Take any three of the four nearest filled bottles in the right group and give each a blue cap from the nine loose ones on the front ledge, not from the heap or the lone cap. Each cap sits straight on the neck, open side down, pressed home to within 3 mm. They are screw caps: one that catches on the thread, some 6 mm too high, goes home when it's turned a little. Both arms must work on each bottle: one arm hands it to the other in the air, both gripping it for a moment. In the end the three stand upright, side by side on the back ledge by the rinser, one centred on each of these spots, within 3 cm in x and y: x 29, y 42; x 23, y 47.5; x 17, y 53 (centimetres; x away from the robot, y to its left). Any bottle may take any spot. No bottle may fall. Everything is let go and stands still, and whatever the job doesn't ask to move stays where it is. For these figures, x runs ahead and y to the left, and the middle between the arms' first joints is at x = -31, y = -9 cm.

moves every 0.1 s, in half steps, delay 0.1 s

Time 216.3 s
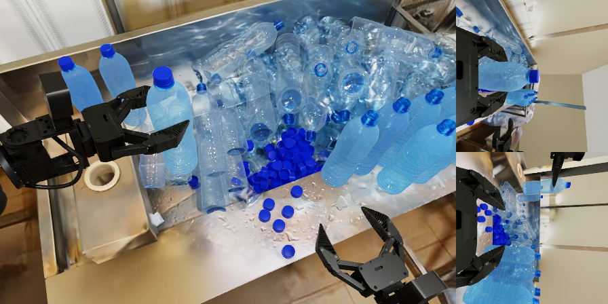C560 R553654310464509593593499536095e602608181 L478615344584519551552500415072e368620248

R487530489 L475496508502494500490
R487532489 L473494506502494500490
R487530489 L471494507502492500490
R487530489 L473494506502492500490
R487530489 L471496507502492500490
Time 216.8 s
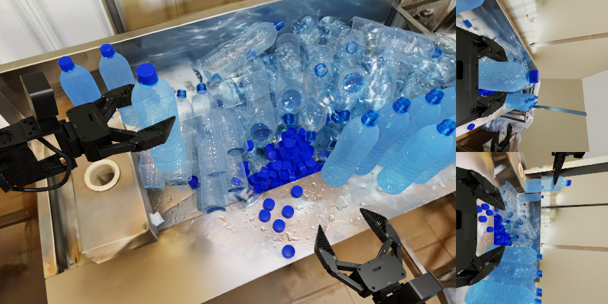C560 R553656310464509593593499536095e602609181 L471615346580519557558500418072e368621244

R487532489 L471496509502494500490
R487532489 L471494509500494500490
R487530489 L475496506500494500490
R487526489 L473494508502492500490
R487524489 L473494508502492500490
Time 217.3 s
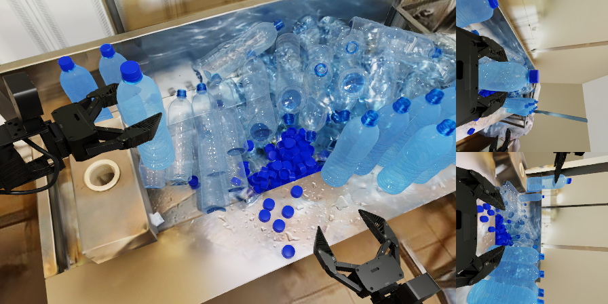C560 R553658310464509593593499536095e601610182 L464615348577519561562500422072e368621240

R487522489 L471494509502492500490
R487522489 L469494507502494500490
R487522489 L471496507502494500490
R487522489 L469496509500492500490
R487522489 L469496509500492500490
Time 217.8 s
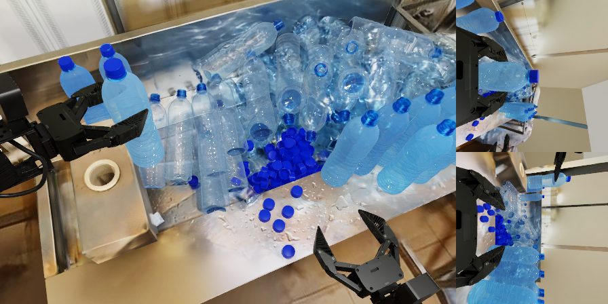C560 R552658310464509593593499536095e601611182 L457615349573519566567500426072e368623236

R492516492 L473494508502494500490e506510488
R497508495 L473496508502494500490e507510488
R497504497 L471494509502492500490
L470492511502492501490
L469496509502492501490
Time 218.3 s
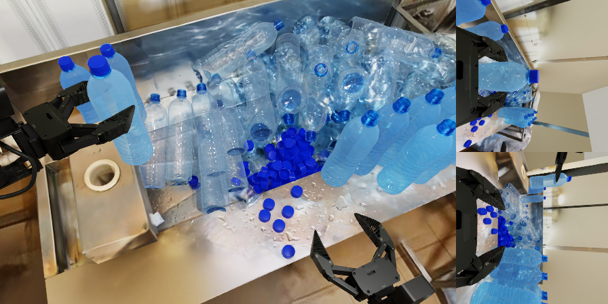C560 R551660309463510592593500537095e601611181 L450615351569519570571500430072e369624233

L469494509502492500490
L469494509502492500490
L469494509502494500490
L473498508500494500490
L473496508500492500490
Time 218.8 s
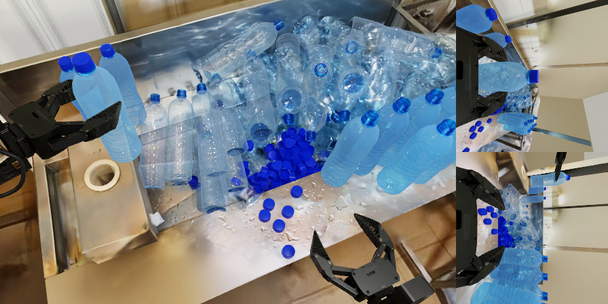C560 R551660309463511592593500537095e601611181 L443615354564519574576500434072e370625231

L471494509502492500490
L469494509502494500490
L469494509502494500490
L469494509502492501490
L469494509502492501490
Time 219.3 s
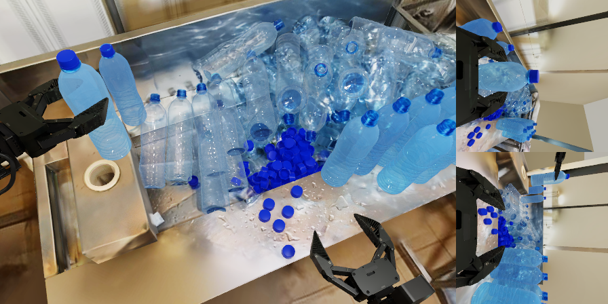C560 R551660309463511592593500537095e601611181 L436615356560519578579500439072e370625229

L469494509500492500490
L473496508500494500490
L473494508502494500490
L471494509502494500490e507508496
L470494511502492501490
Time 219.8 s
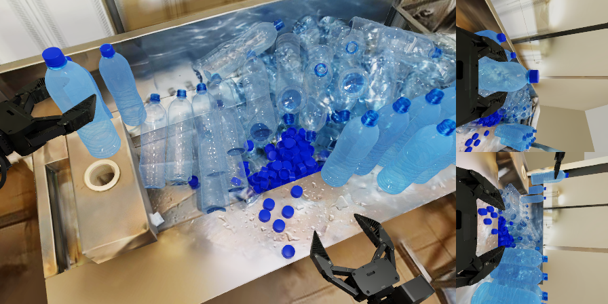C560 R551660309463511592593500537095e601611181 L429615357555519581583500444072e370625227

L470492513502492501490
L470490513502494500490
L468490514502492500490
L470490511502492500490
L476492510502494500490
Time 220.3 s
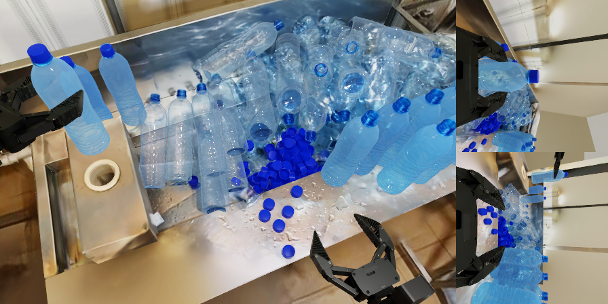C560 R551660309463511592593500537095e601611181 L422615360549520585586500449072e371626227

L474492512502494500490
L473492515502494501490
L469490516504494501490
L471490517504494501490
L473488517502494500490
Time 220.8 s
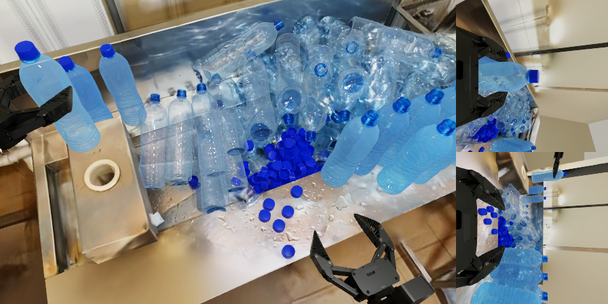C560 R551660309463511592593500537095e601611181 L415616363545520587589500454072e371626227

L473486517502494500490
L473486517504494501490
L477488516
L479488517502496501490
L480488519
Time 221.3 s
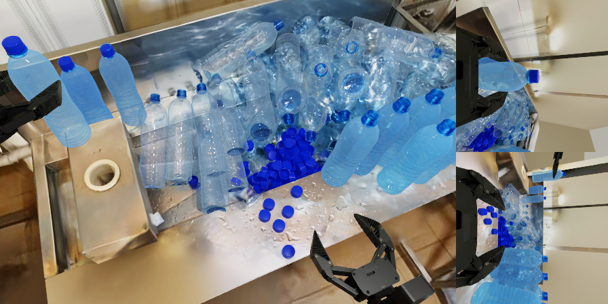C560 R551660309463511592593500537095e601611181 L409616366541520589591500459072e371626228

L478488520502496500490
L476486520504494499490e504504516
L476486522504496501490
L478490522502496501490
L480490521
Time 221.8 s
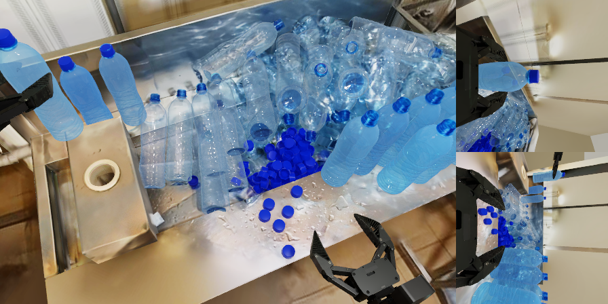C560 R551660309463511592593500537095e601611181 L402616371537519591593500462072e371626231

L484488518502498501490
L484490520
L485488524504498499490
L484486526
L484488526502498501490
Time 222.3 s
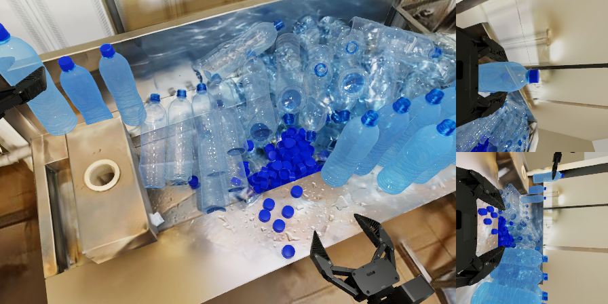C560 R551660309463511592593500537095e601611181 L397616375535520592594500465072e370625235

L483488524
L483486524502498501490
L484488526502496501490
L487486524
L489494521
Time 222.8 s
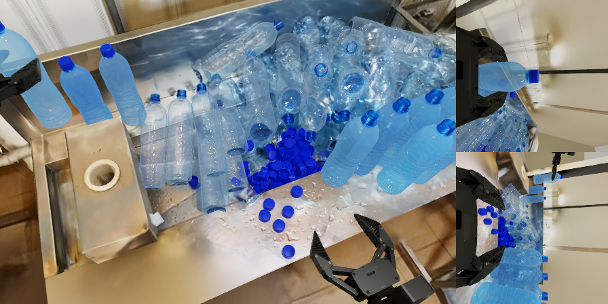C560 R551660309463511592593500537095e601611181 L393616381532520593595500467072e369624239

L488500519504500501490e505504513
L486506520e507506513
L489506521504498499490
L487506522
L489506521
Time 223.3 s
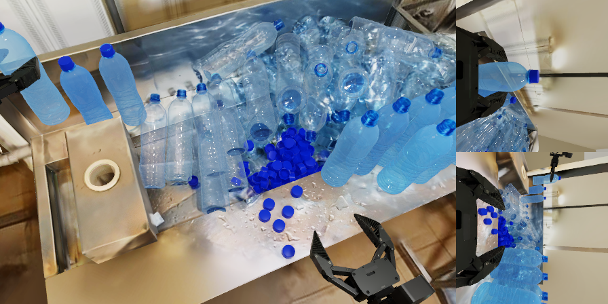C560 R551660309463511592593500537095e601611181 L389620385530520593595501469072e370624242

L488506519502498500490
L493498514
L498502509
L501508506
L503518503
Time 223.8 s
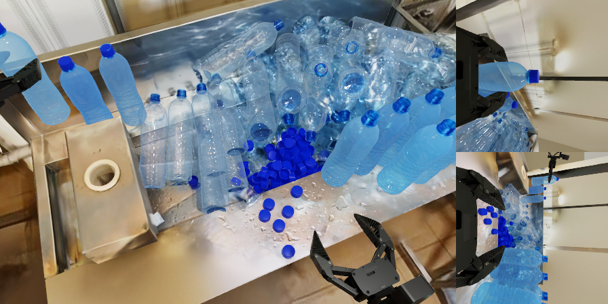C560 R551660309463511592593500537095e601611181 L386624388529519594596500470072e371625243

L503520503
L501518504
L503518503
L501520504
L502516501
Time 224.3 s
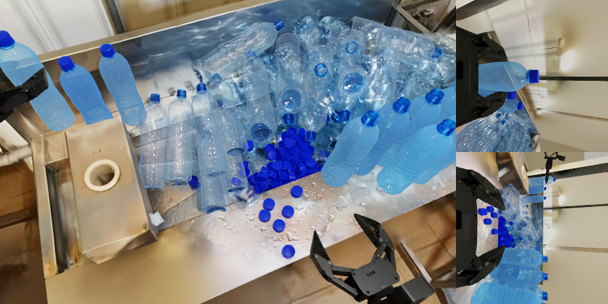C560 R551660309463511592593500537095e601611181 L386632389529520594595500470072e372627242

L502514501
L503514503
L503518503
L503518503
L502518501
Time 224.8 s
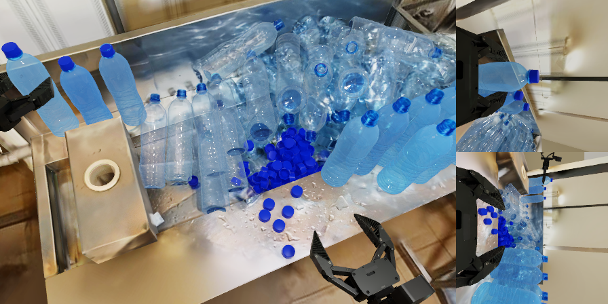C560 R551660309463511592593500537095e601611181 L386639389529520594595500470072e374629242

L502518501
L503518503
L503514503
L503510503
L503508503
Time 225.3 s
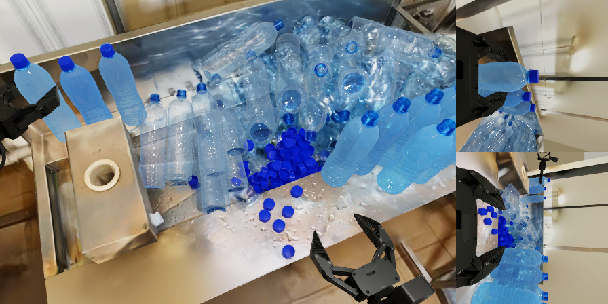C560 R551660309463511592593500537095e601611181 L386646388529520594595500470072e376631241

L503508503
L503506503
L503504503
L503500503
L503500503
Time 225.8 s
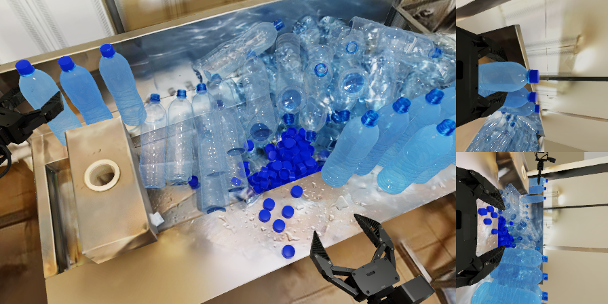C560 R551660309463511592593500537095e601611181 L386650388529520594595500470072e377632242

L503500503
L503498503
L503498503
L503496503
L503496503
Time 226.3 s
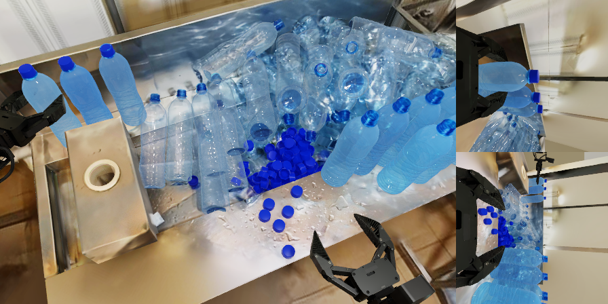C560 R551660309463511592593500537095e601611181 L386653388529520594596500470072e378633242

L503496503e509508502
L503498503e509508502
L500498502
L500502502
L500506502
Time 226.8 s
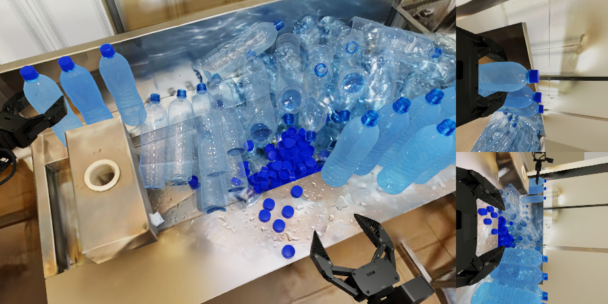C560 R551660309463511592593500537095e601611181 L386654389529519594595500470072e379634242

L502510501
L502510500
L501510498499500502523
L501510498499500502523
L501510498498500500521
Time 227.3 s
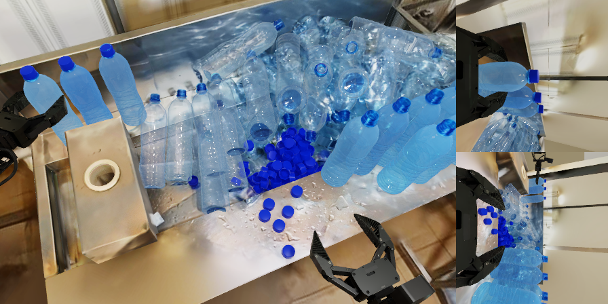C560 R551660309463511592593500537095e601611181 L386654389529517594595501470078e380634242

L503512497496500501511
L503512497
L503510497
L501512498
L501512496
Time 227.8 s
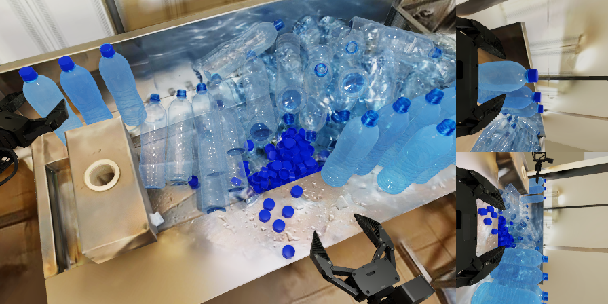C560 R551660309463511592593500537095e601611181 L386654389529518594596501471095e380634242

L501510498
L501510498
L500508498
L500508498
L501508498
L501510498
L500510498
L500510498
L501508498
L501508498
L501508498
L501508498
L501508498
L501508498
L501508498
L501508498
L502506500
L500504500
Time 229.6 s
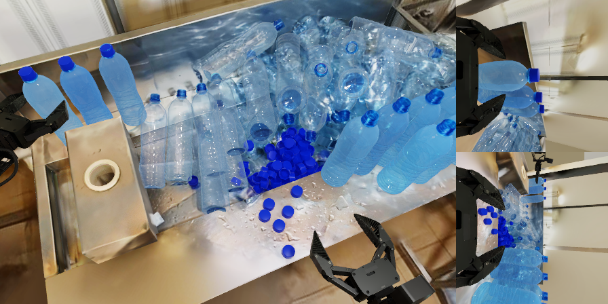C560 R551660309463511592593500537095e601611181 L386655389529518594596501470095e379634241

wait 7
L494482473
L483464446
L474454432
L476456432
L479450435
